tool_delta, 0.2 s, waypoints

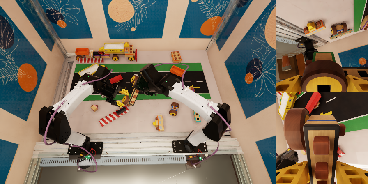R 2 718 445, -49 77 41, 79 59 -16, 31. L -76 747 384, 79 59 -15, 35 -25 90, 51. Camera 943, 0 87 50, 100 0 0

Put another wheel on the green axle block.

R498513504494499497469 L501505499498502502459
